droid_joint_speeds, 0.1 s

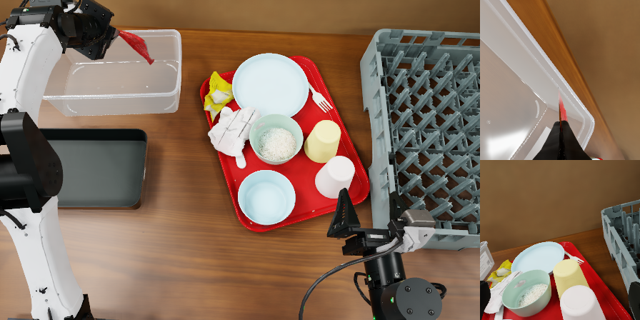R joints -3 0 1 -2 -8 17, 243 -234 200, 99 10 -3, 8 -95 -30, 95. L joints 8 134 123 -39 17 -57, 608 276 161, 65 -21 -73, 60 -45 66, 1. Camera 27 -31 817, 40 2 -91, 5 -100 0

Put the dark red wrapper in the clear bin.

[0.00, 0.00, 0.00, 0.00, 0.00, 0.00, 0.01, 0.04, 0.23, -0.27, 0.32, -0.01, 0.00, 1.00]
